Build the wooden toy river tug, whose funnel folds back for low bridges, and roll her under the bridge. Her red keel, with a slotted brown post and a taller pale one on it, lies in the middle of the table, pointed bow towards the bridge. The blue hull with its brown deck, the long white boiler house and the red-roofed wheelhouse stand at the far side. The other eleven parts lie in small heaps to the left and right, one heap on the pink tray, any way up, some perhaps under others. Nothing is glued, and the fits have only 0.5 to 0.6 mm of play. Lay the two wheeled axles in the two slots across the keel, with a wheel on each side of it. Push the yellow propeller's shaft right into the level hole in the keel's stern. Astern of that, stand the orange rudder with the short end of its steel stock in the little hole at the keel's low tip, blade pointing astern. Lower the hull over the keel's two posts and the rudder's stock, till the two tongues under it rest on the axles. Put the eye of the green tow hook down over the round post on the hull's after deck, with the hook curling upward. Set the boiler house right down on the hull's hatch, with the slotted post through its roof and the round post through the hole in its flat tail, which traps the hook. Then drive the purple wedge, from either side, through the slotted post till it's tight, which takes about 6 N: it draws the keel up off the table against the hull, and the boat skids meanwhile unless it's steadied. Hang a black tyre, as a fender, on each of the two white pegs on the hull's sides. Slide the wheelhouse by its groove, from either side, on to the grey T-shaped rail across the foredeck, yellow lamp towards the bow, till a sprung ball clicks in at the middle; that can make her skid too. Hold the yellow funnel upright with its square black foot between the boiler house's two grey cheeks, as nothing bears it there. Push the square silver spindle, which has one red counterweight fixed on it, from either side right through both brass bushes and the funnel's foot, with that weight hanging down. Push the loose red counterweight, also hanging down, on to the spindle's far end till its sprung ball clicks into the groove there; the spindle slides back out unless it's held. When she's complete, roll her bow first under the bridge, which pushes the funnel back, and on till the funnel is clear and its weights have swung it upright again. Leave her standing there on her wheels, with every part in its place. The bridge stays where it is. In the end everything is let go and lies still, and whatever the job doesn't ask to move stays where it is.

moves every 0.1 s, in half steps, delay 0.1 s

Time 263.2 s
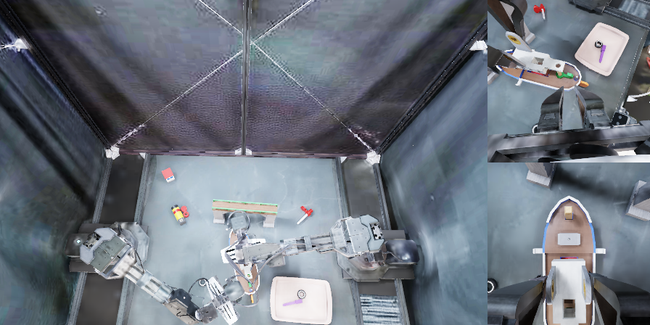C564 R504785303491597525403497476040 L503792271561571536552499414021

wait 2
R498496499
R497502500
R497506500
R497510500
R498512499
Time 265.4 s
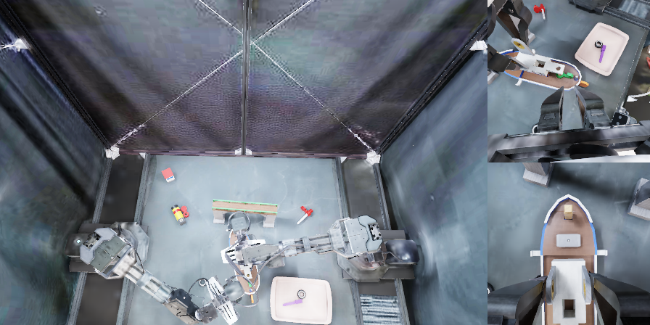C564 R504789303491596525403497477040 L503792271561571536552500414021

R499512502
R497512500
R499514502
R500508500
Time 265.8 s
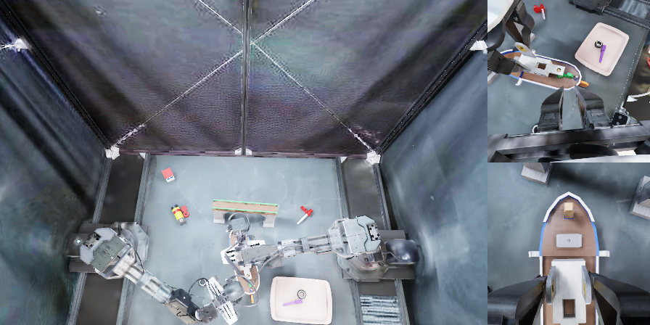C564 R504791303492596525403498477040 L503792271561571536552500414021

hold
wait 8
R499506502
R499512502
R499512502
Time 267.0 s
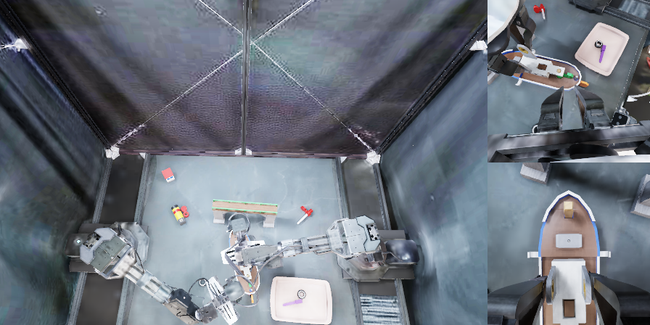C564 R504792303491596526403497477040 L503792271561571536552500414021

R501514498
R500514500
R501514498
R501508498
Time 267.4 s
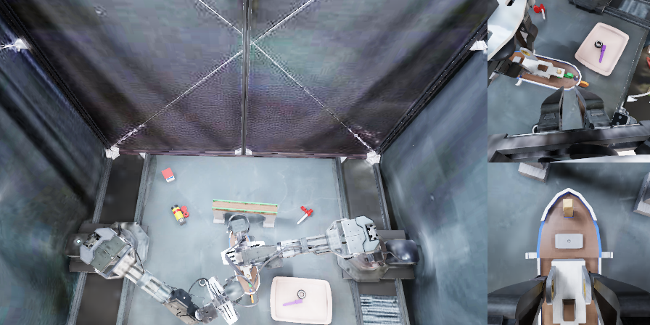C564 R504794303491596526403497477040 L503792271561571536552500414021

R498506499
R500504497
R500504497
hold
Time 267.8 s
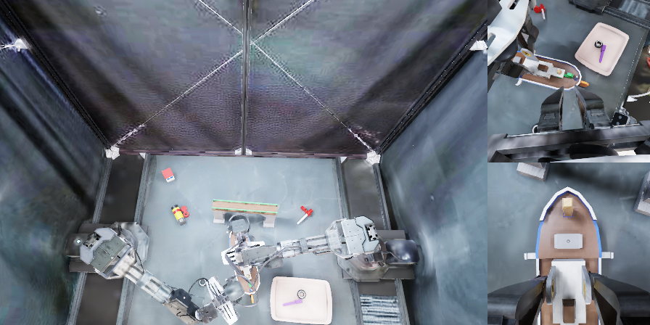C564 R504795303491596526403497477040 L503792271561571536552500414021

hold
R500502500500500500515
R500502500500500500515
R500502500500500500513
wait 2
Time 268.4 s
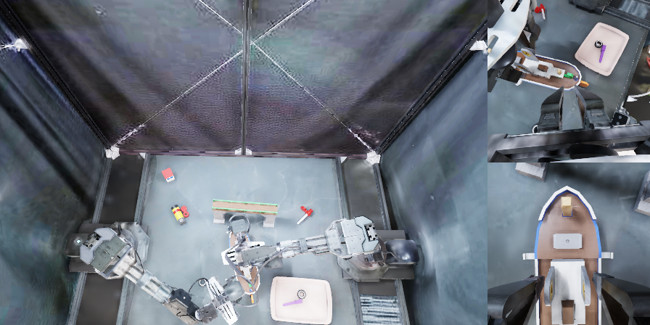C564 R504795303492596526403498477054 L503792271561571536552500414021

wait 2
R498490499
R500482497
R501472493
R499460489
R496446486
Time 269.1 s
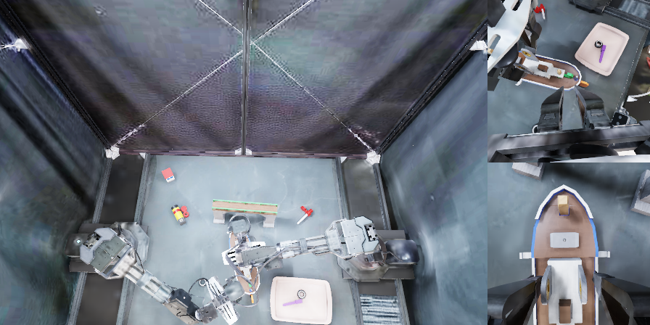C564 R505795303493596526403499477054 L503792271561571536552500414021

R494440485
R493452489
R492466494
R493476497
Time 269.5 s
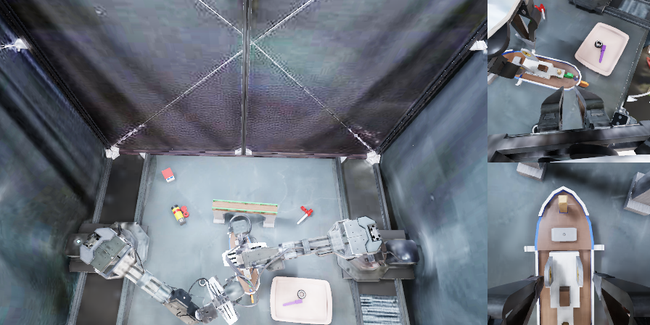C564 R505790301494596526403500478054 L503792271561571536552500414021

R490478497
R490478497
R491478498
R494484498
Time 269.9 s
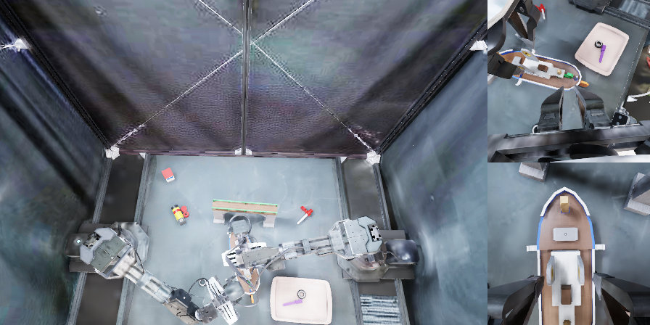C564 R505789301493596526403499478054 L503792271561571536552500414021

R496490499
R498496499
hold
hold
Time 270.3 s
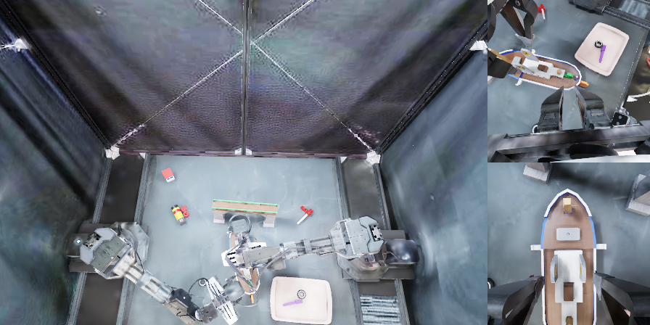C564 R504787301491596526403497478054 L503792271561571536552500414021

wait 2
R510472503499492502500 L516486490498502499500
R521444506497484503500 L534470481494504498500
R527438509496482505500 L540466476493504497500
R536442513497482503500 L549476478493506499509
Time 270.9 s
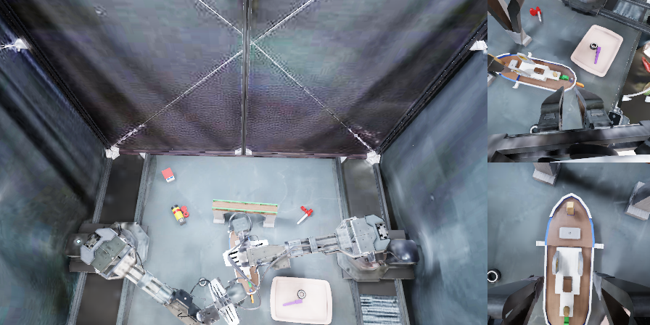C564 R505780300487596524405494470054 L506789268562571534549498413021

R541444516497480503500 L556486481493506505509
R546440519497480503500 L563490482493506505505
R535464518499488502500 L546492491495504503500
R539470516500486500500 L546498491496506505500
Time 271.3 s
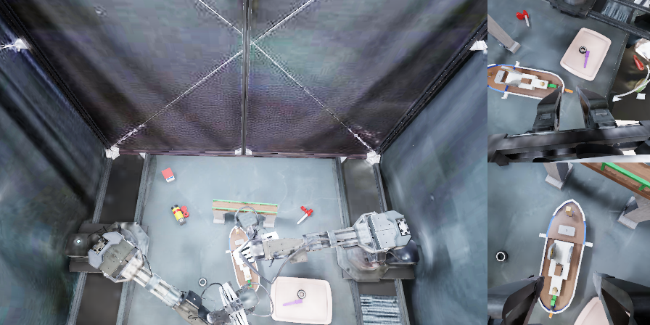C564 R510768301480596520410490458054 L514787264562573529545497411029

R547466515500480500500 L554504487495508506500
R551452516500476503500 L564508488495510506500
R536474516500486500500 L545502495495506503500
R541482516501486498500 L547506496495508503500
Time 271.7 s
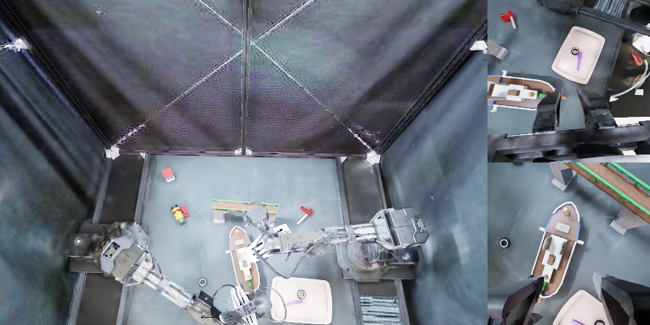C564 R518757302473595517417486446054 L522788260560576524538499408029

R553480514501480498500 L559514491495512506500
R558472514501476498500 L563518492495514506500
R566478514501474498500 L568524498495514506500
R570484515504474498500 L570532500494516508500
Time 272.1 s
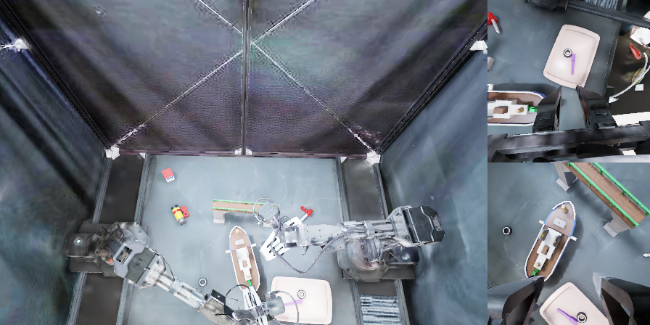C564 R527750303469594514427485434054 L531793258558580518529500404029

R564492513504476498500 L563530502495514506500
R566500510503476497500 L556536507493510505500
R572506512504474495500 L552544509495510503500
R565510512504476495500 L546540509495506503500
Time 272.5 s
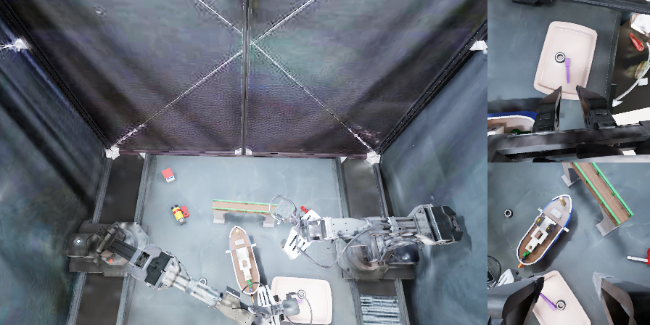C564 R537744304464593511438485423054 L539800257555583512520501402029

R566518507505476494500 L531516510
R572526507503474493500 L518494507
R566530504503476493500 L513484506
R566538504505476491500 L511484506
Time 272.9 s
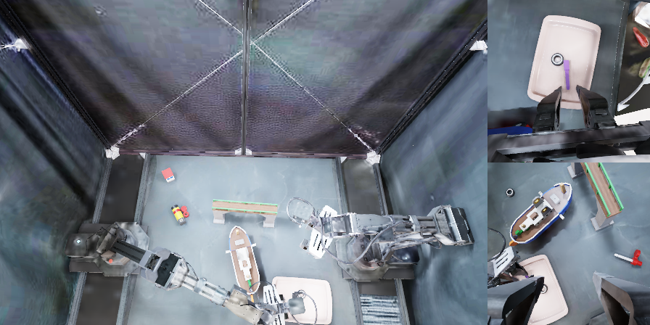C564 R552742304461592507456488411054 L544807258552585510517501401029

R570546503506474489500 L511484506
R564546503504476488500 L511482506
R561552501503476490500 L509482505
R561556501503476490500 L507486503
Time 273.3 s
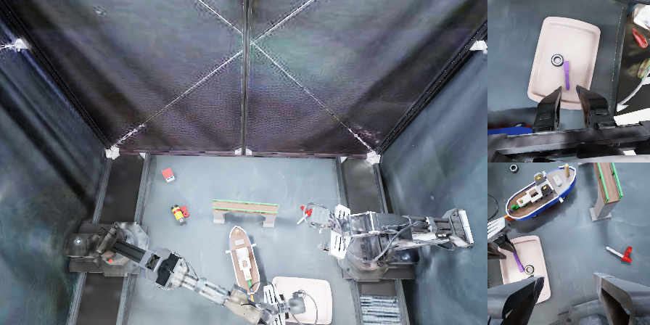C564 R564745304460591504470491405054 L544807258553585509517500401029

R558558498503478490500 L504488501
R540548499502486488500 L503490500
R530544498502490488500 L501492498
R524544499502490488500 L501492498
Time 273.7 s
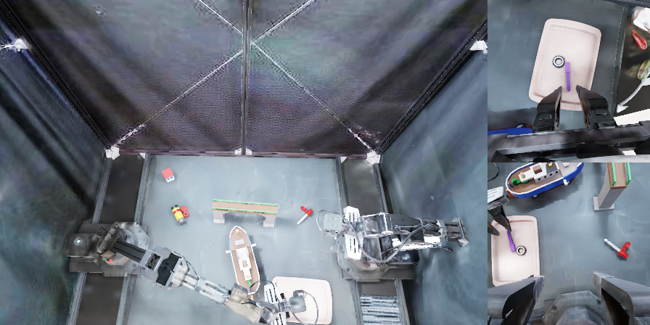C564 R575751304460591502486495401054 L545806258553584509518500402029

R523544498502490488500 L501492498
R520540498499494489500 L501492498
R515538497499496489500 L500494500
R511534499499496489500 L500494500
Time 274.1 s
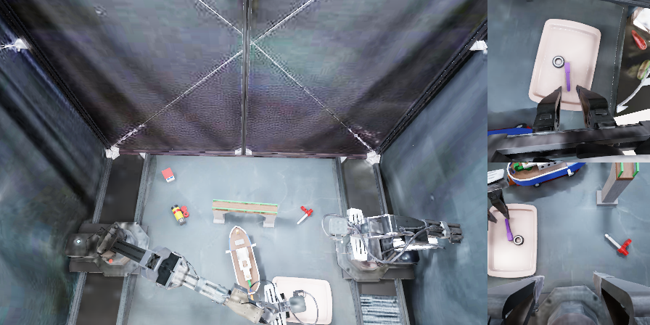C564 R580754304460592501492497400054 L545806258553584509518500402029

R508532499499496489500 L500494500
R510532500499496489500
R511532499499496489500
R507530498499498489500
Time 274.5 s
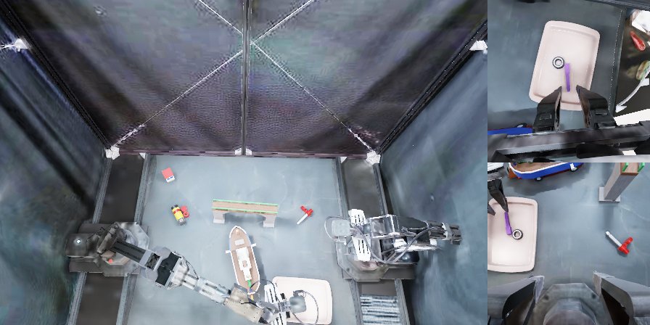C564 R582756304460592500496498400054 L545805258554584509518499402029

R501526498499500489500
R498522499499500489500
R498520499499500489500
R497522497499500489500
R497520497498502490500
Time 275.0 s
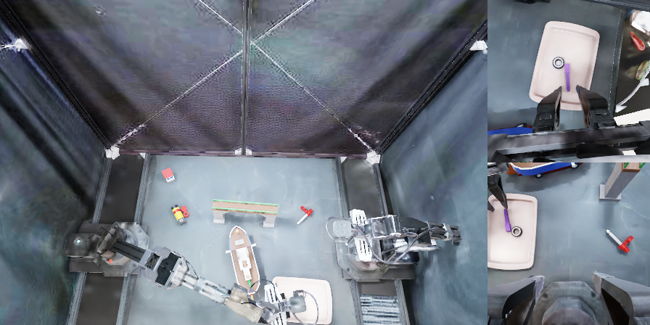C564 R583758304461592500497499400054 L545805258554584509518499402029

R496518499498500490500
R496510499498502493500
R497506500
hold
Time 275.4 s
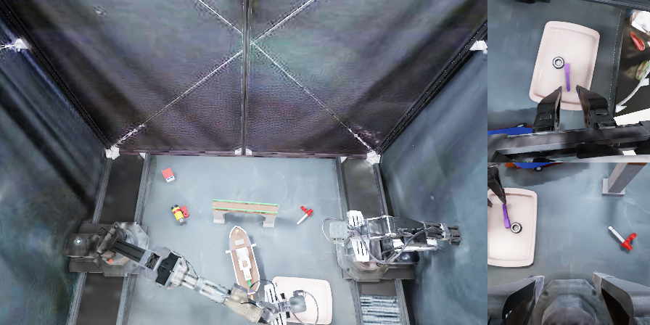C564 R583760303465594499497498400054 L545805258554584509518499402029

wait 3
L509512502
L516526505
L523536506
L524552509
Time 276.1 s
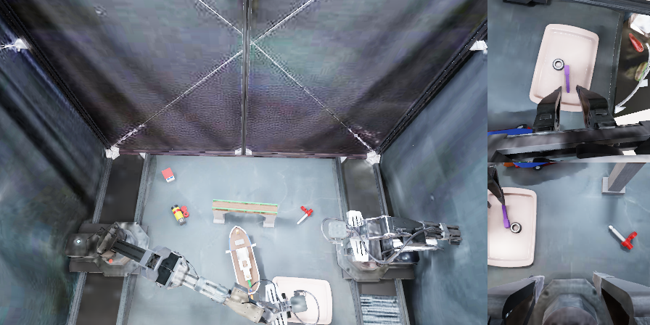C564 R583760303465594499496498400054 L547805258554583509518499402029

L519550508
L516542505
L509530502
L504526498
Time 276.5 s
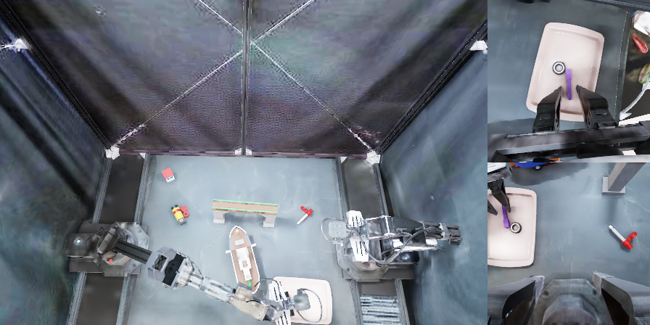C564 R583760303465594499496498400054 L550810260554583509518499402029

L503522500
L500522500
L500520500
L500522500
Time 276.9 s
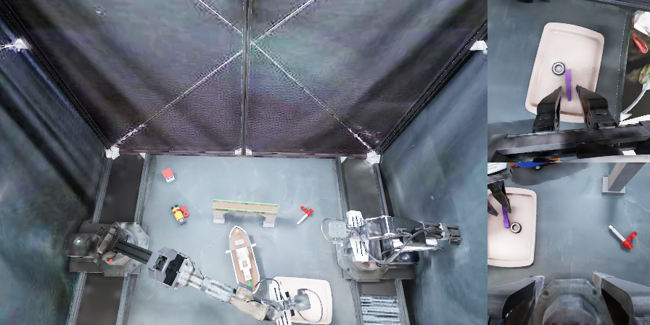C564 R583760303465594499496498400054 L550810260554583509518499402029

L500518500503500503470
L500508500503500500470
L500502500503500500484
L500502497500500500492
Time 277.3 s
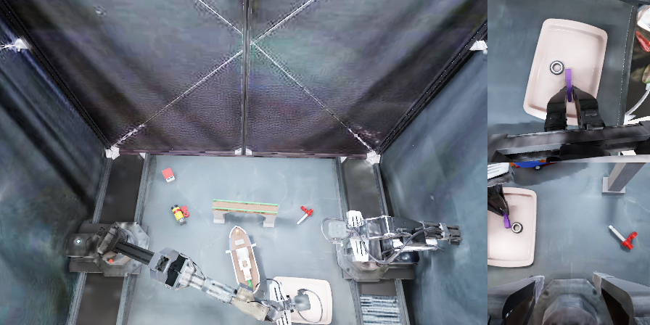C564 R583760303465594499496498400054 L550812260554584510518500402008

L500500497500500500492
L500502497500500500492
L500482497
L498464499
L498446499
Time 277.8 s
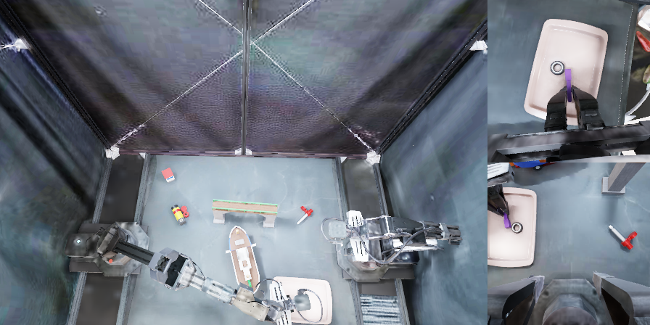C564 R583760303465594499496498400054 L550812260553584510518500402008

L503430497
L504436495
L507446495497502495492
L507456495497502495492
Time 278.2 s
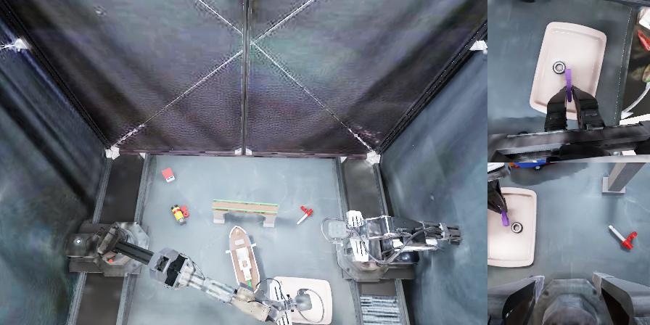C564 R583760303465594499496498400054 L549808260551585511518502402008

L505460497
L504462495
L505462497498500493492
L504472495
